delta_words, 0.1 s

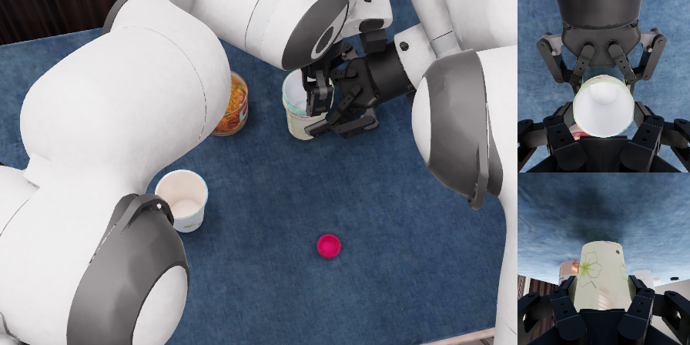R 75 982 569, -85 50 -18, 20 0 -98, 60. L 70 916 568, 0 100 0, 17 0 -99, 68. Camera 1038, 0 90 43, 100 0 0

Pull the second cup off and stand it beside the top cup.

R right 0 tipaway 0 open 1 L up 24 tipaway 0
